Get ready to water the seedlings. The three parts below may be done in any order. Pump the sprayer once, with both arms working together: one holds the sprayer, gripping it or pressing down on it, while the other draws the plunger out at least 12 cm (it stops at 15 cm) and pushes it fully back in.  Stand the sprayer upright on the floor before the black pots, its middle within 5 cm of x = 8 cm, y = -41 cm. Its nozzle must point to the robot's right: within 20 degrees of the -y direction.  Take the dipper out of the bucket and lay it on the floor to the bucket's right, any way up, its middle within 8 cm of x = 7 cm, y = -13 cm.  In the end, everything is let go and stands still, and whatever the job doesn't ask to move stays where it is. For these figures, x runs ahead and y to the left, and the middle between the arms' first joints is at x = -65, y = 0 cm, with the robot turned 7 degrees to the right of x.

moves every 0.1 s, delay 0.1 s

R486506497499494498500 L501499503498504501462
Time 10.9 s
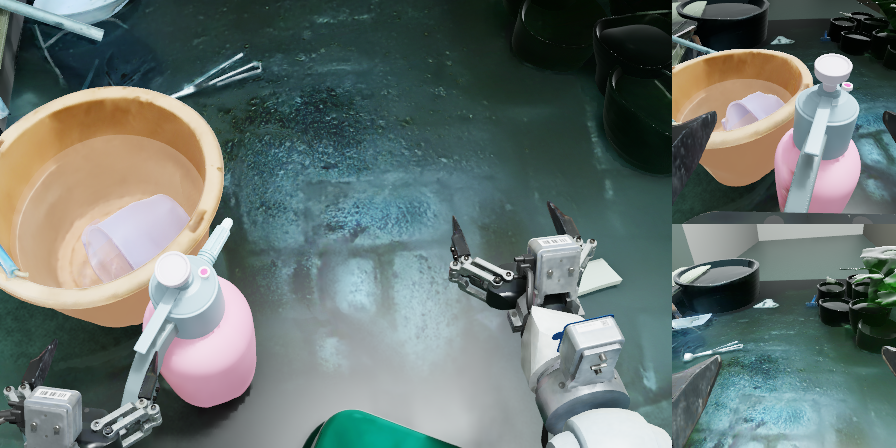C561 R545699361484523596599500516102e569698201 L446705328511527596599500489102e422680166

R472512494498488496500 L502499506496509502462
R475511495498489497500e531493508 L499495507498508503471
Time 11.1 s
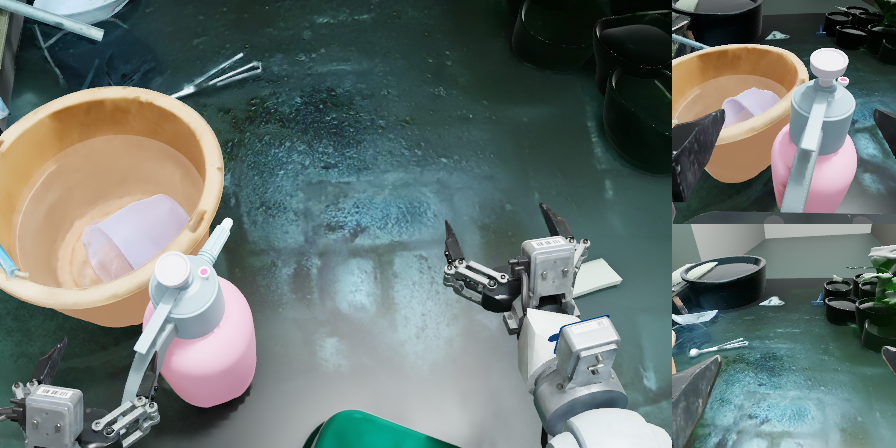C561 R539701359477524594597498524102e572697202 L447706328517531594598500482073e419680168

R474511496498489497500e532492511 L499495507498508503490
R469513495498486495500 L501497506497509503500
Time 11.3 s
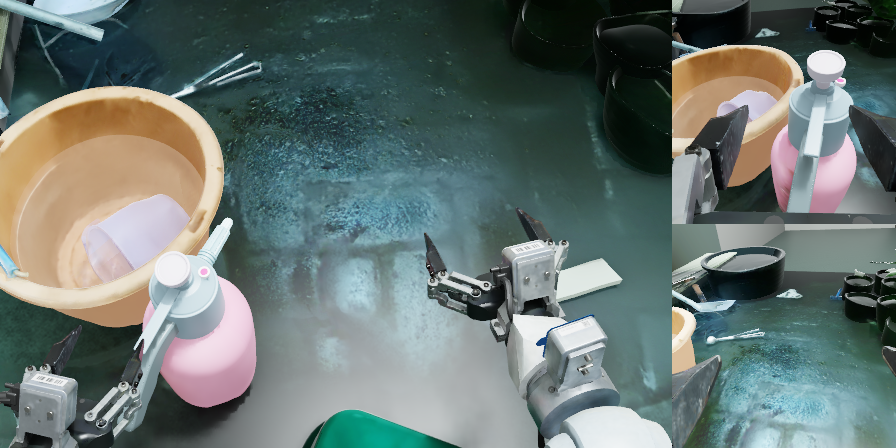C561 R535703359471526592595496531102e578696204 L447705329522533592597502477064e414681170

R473511495498488497500 L498496507498507503500
R475511495498489497500 L499498506497507502500e474498517
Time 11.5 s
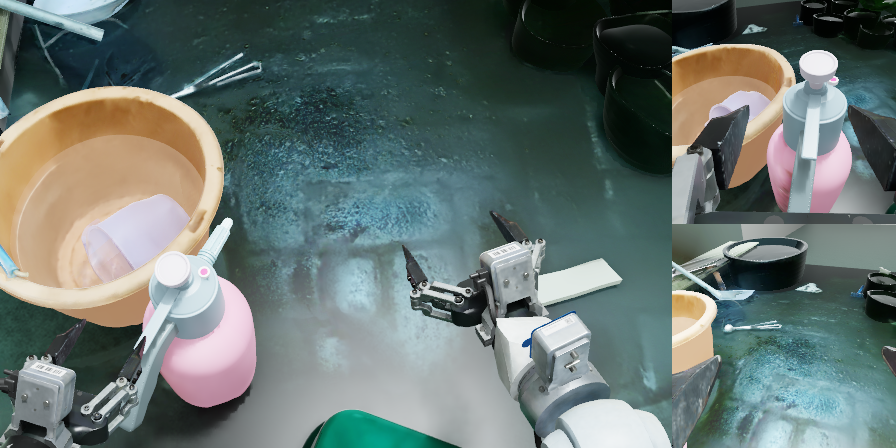C561 R529705358463528589591494540102e582695206 L447705330526535590596503471064e410680173

R469513494497487496500 L501498507496509502500
R475512495498489496500 L499497507497508503500
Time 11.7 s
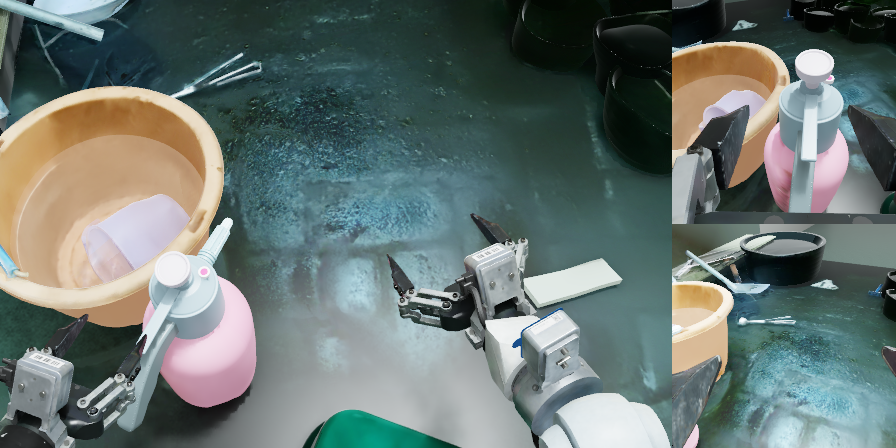C561 R523708356456531584587493548102e585694209 L448705331531538587594503465064e405680177

R475511495498489496500 L499497507497508503500
R470514494498486496500 L500498507496509503500
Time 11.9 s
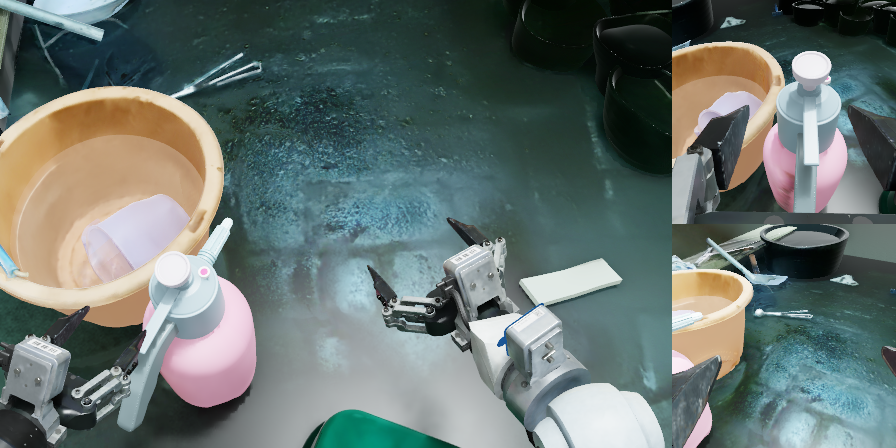C561 R518710355451533580583491555102e587693212 L448704332536541584591504459064e400679181

R475511495498489497500 L498497507498507502500
R476512496498489496500 L498498507498507502500e473489521
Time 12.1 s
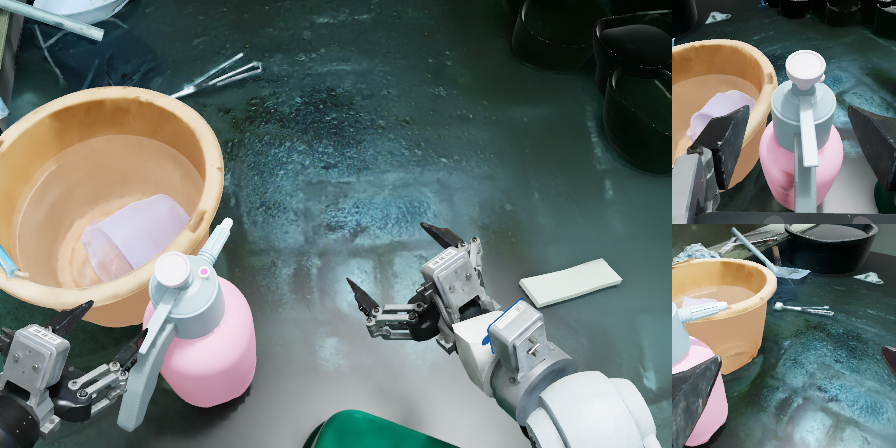C561 R513712354445536575578490562102e589693216 L448703333540543581589505454064e395678185

R469514494498486495500e511495527 L500500507496509503500e467485526
R476511496498489496500 L500499506497508503500
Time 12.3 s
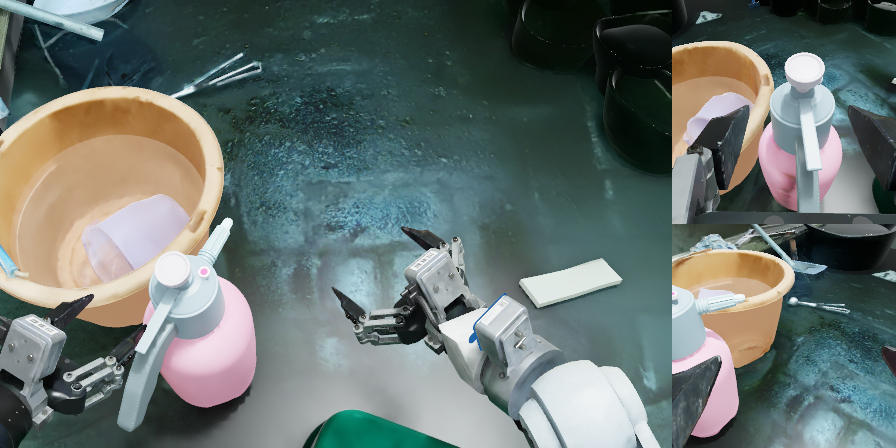C561 R506714353439539569571489569102e591692220 L448703334544546577586505448064e390676189

R476512495498489497500 L501499506497508502500
R470514493497487496500 L501500506496510503500
